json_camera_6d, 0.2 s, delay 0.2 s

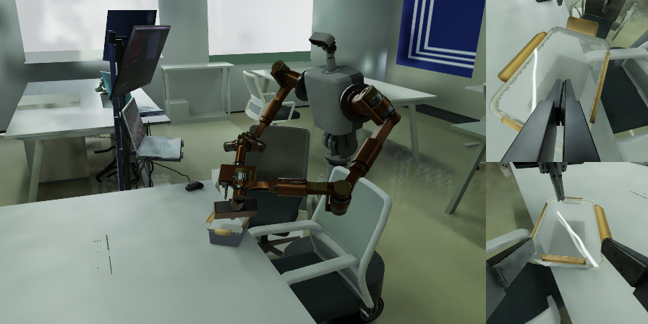R -36 148 1837, -12 82 -57, -99 -5 14, 67. L -42 217 1702, -11 38 92, 99 -6 14, 0. Camera 896, 0 -94 -34
{"right": {"position": [-0.036, 0.148, 1.837], "rotation": [-0.085, -0.577, -0.812, -0.989, -0.049, 0.139], "gripper": 0.067}, "left": {"position": [-0.042, 0.217, 1.702], "rotation": [-0.107, -0.921, 0.374, 0.988, -0.057, 0.143], "gripper": 0.000}}

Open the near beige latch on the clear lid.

{"right": {"position": [-0.040, 0.155, 1.815], "rotation": [-0.128, -0.462, -0.877, -0.982, -0.063, 0.177], "gripper": 0.067}, "left": {"position": [-0.017, 0.221, 1.695], "rotation": [-0.114, -0.967, 0.230, 0.980, -0.071, 0.188], "gripper": 0.000}}
